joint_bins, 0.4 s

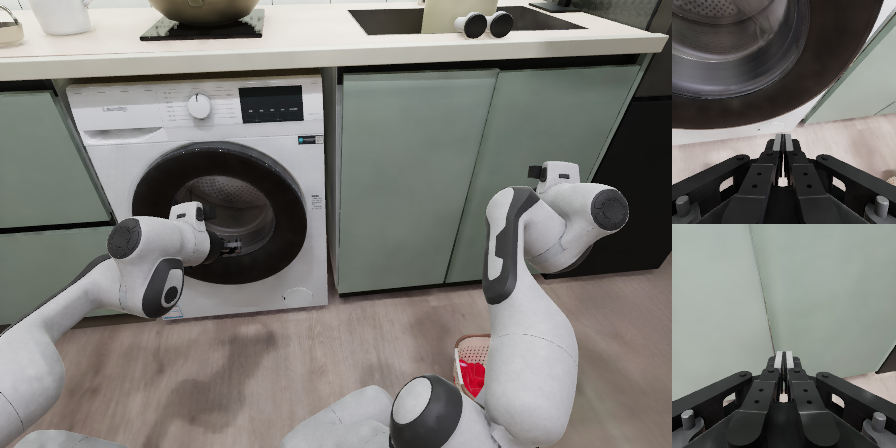R joints 24 -43 -64 -108 -5 136 -81, 379 -742 609, 83 -11 -54, -18 -98 -7, 2. L joints -19 -44 -16 -145 -17 149 -61, 390 -39 522, 62 -39 -68, -25 -92 30, 2. Camera -336 -197 1157, 78 -10 -62, -13 -99 0

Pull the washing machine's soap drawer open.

141 125 144 135 126 151 143 3 157 96 139 128 152 121 142 6
